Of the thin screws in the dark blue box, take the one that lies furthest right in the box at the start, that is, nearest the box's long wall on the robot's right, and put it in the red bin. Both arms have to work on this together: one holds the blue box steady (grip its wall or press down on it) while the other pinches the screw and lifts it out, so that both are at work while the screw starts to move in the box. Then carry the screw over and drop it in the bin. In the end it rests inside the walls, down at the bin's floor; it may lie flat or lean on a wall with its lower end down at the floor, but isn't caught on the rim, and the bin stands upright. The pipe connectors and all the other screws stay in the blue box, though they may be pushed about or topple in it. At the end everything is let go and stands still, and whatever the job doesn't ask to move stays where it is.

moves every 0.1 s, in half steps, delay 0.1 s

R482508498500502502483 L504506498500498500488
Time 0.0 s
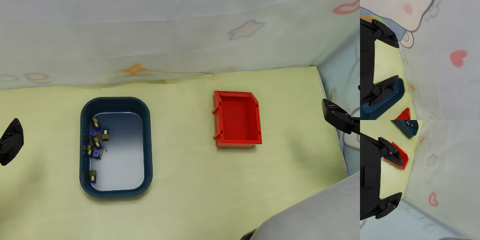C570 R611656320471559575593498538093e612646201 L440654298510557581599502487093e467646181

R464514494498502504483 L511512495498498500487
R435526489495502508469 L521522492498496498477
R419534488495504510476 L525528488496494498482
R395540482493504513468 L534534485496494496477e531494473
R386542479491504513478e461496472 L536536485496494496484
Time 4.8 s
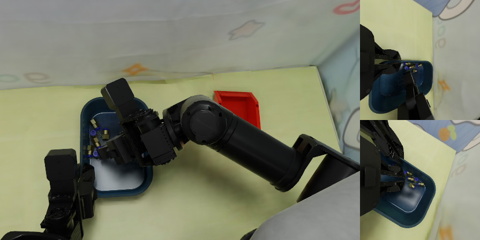C570 R486709294459590513577526558009e588639262 L475704283499579562600495508003e475640165

R508510503e510486521 L498504500e470498501
R508504503e510488519 L498504498
R512506505 L500504498
R508506503 L500504498
R508504503 L500504498
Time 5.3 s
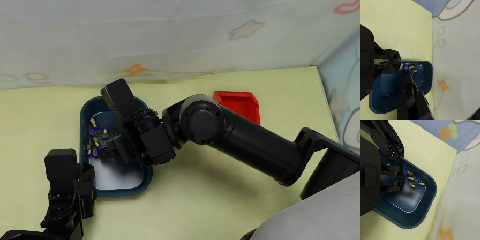C570 R487710295460591513577526559009e589638264 L475704283499578562600496508003e472639164

R506502503 L500504498
R504502502 L500504498
L500504498
L500504498
R500506502 L500504498
R500510504500498500500 L500504498
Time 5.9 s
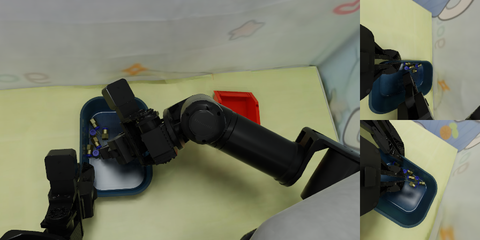C570 R487710295460591512577526559009e589637264 L475704283499578562600496508003e472639164

R499512506 L500504498
R500506504 L500504498
R496506500e502488516 L500504498
R494508499e502486518 L500504498
R502512502 L500504498
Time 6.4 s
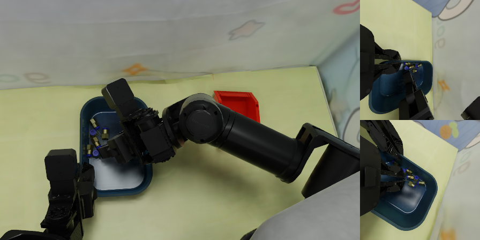C570 R486712296459591512576526559009e589636266 L475704283499578562600496508003e472639164

R502510500 L500504498
R500504500 L500504498
L500504498
L500504498
L500504498
L500504498
L500504498
L500504498
L500504498
R498502500 L500504498
R498504500 L500504498
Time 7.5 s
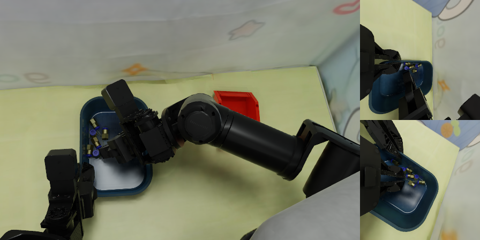C570 R487713296460591512576526559009e589635267 L475704283499578562600496508003e472639164

R500504498500500500492 L500504498
R500504498500500500492 L500504498
R500502496 L500504498
R500502496 L500504498
R500502496 L500504498
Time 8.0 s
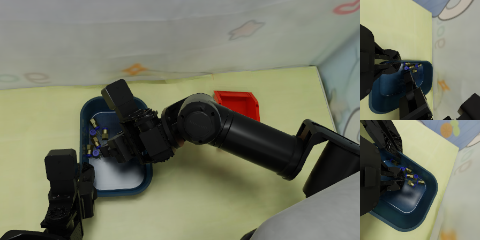C570 R486713296460591513576526559003e590635267 L475704283499578562600496508003e472639164

R500502496 L500504498
R502494496 L500504498
R504486496 L500504498
R508462499502508500499e522498504 L500504498
R514444503504516500499e532504497 L500504498
R514436499508520501499 L500504498
R512436499508524503499 L500504498
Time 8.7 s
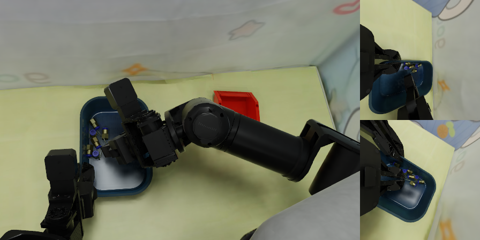C570 R489704296462591519582523553003e593637265 L475704283499578562600496508003e472639164

R511438495506522505499 L500504498
R512438497506520503499 L500504498
R508462499504510502499 L500504498
R502486500e507496507 L500504498
R504498504e505494511 L500504498
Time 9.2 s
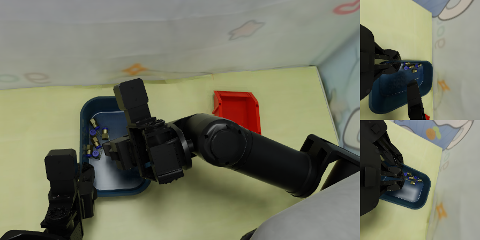C570 R491694294463589527588523543003e596640261 L475704283499578562600496508003e472639164

R501496506 L500504498
R500496504 L500504498
R502496504 L500504498
R502498504 L500504498
R502498504 L500504498
L500504498
L500504498
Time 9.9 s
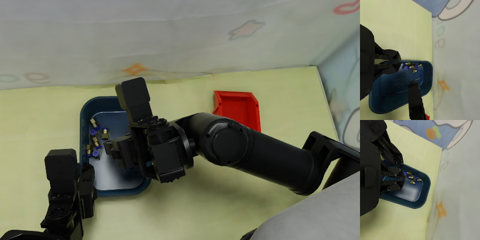C570 R491693295463589527587523543003e597640261 L475704283499578562600496508003e472639164

L500504498
R502498502e498502496 L500504498
R507490509500504502499e503508486 L500504498
R519482516501510506499e513518469 L500504498
R534478525501512510499e523526452 L500504498
R561482536503516508499e530530439 L500504498
R588486549506524505499e535530429 L500504498
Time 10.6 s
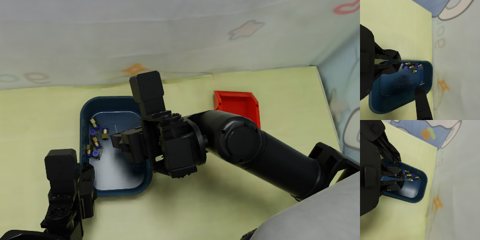C570 R500688302462586534590526535003e602644251 L475704283499578562600496508003e472639164

R615494552506528501499e540528420 L500504498
R647504553509530495499e545524412 L500504498
R674514549509532489499e547518410 L500504498
R687520537508530483499e545510410 L500504498
R693520523506530479499e541504416 L500504498
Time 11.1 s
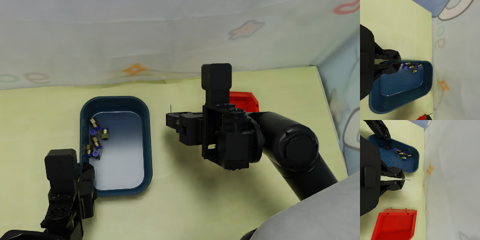C570 R534689313476585547597518516003e611648234 L475704283499578562600496508003e472639164

R686518510506526477499e538498421 L500504498
R663514498504522476499e533494433 L500504498
R627510493504516480499e525494450 L500504498
R579506492501510486499e515496467 L500504498
R535504493501504494499e505498486 L500504498
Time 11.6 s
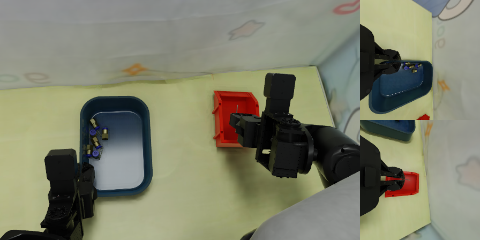C570 R569692314500585553600501500003e618647220 L475704283499578562600496508003e472639164

R508500497 L500504498
R502502496 L500504498
R502502498 L500504498
R502502498 L500504498
L500504498
L500504498
L500504498
L500504498
R502512498 L500504498
R502524496 L500504498
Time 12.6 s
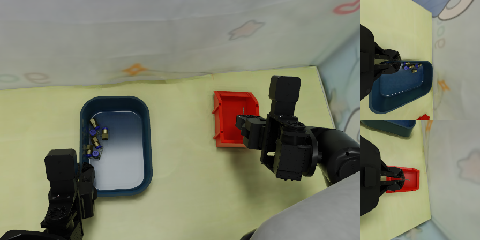C570 R571692314500584554600500500003e619647218 L475704283499578562600496508003e472639164

R501540494 L500504498
R498548496 L500504498
R498550496 L500504498
R498548496 L500504498
R499540494 L500504498
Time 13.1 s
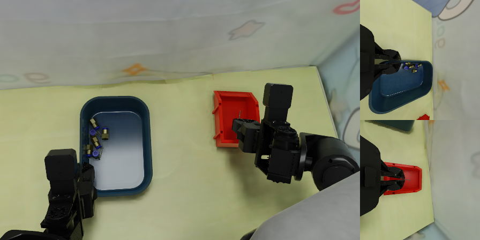C570 R571703314500584554600500499003e620646216 L475704283499578562600496508003e472639164

R499532494e514496503 L500504498
R498516496e512496505 L500504498
R498506498 L500504498
L500504498
L500504498
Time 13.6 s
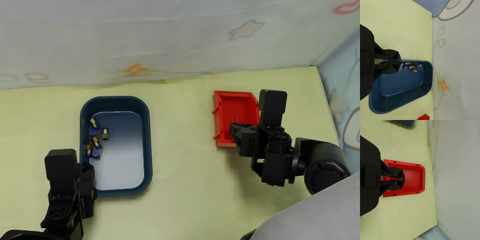C570 R571707314501585553600500499003e622646216 L475704283499578562600496508003e472639165

L500504498
L500504498
L500504498
L500504498
L500504498
R500500500498500500514 L500504498498500500525
R500502500498500500511 L500504498498500500525
R502500502500500500509 L500500500500500500520
R502498500 L502496504502500500508e470496501
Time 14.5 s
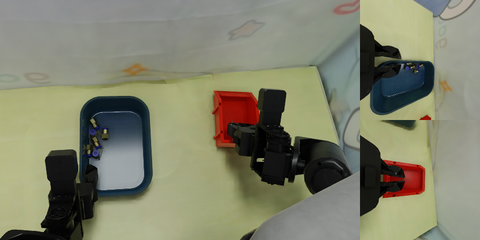C570 R570707314500585553600500500012e622646217 L475705282498579561600496508024e471639165

R502488496 L502490502e468496503
R501482494 L498486498
R499468490 L500468500
R499456486 L498456502
R498444484 L495448506
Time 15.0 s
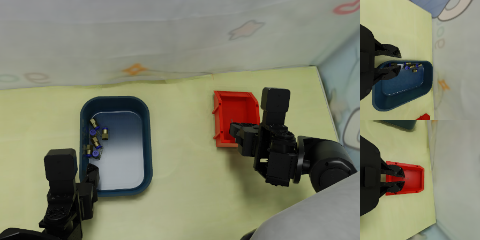C570 R571701312501585553600499500012e622646216 L475700281499579561600496507026e468639165

R496442483 L489444507e483504512
R495446485 L481450506e471500511
R497452488 L470458503
R497464492 L472470501
R497474494 L478478504
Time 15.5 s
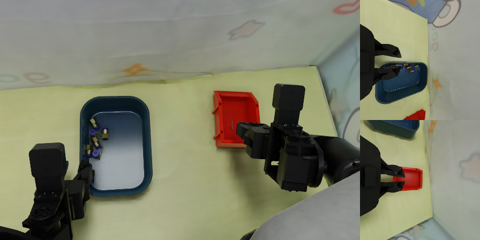C570 R571689308501585553600499500012e621646216 L471690282498579561600496508026e465639167

R496486498 L490488503e472494503
R496494502 L498492504e474494503
R498498502
hold
hold
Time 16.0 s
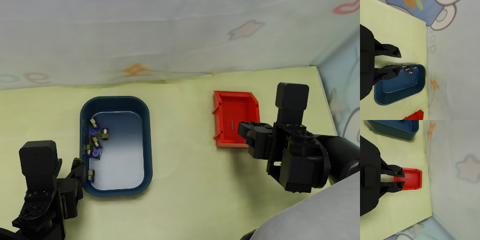C570 R571687308501585553600500500012e621646216 L469689282498579562600496508026e463639167

R496498500
hold
hold
hold
hold
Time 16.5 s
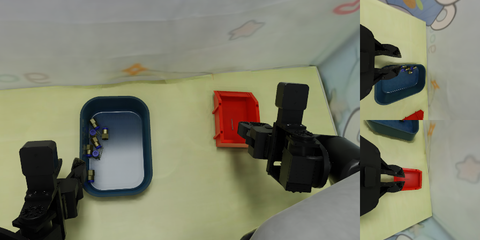C570 R571687308500585553600500500012e620646216 L469689282498579562600496508026e462639167

hold
hold
hold
hold
hold
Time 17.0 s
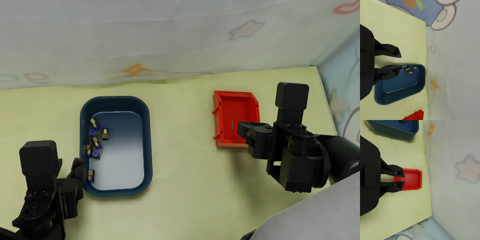C570 R571687308500585553600500500012e620646216 L469689282498579562600496508026e462639167

hold
hold
hold
hold
hold
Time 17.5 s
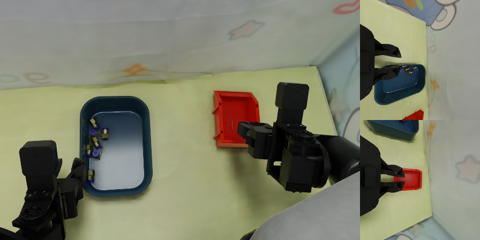C570 R571687308500585553600500500012e620646216 L469689282498579562600496508026e462639167

done
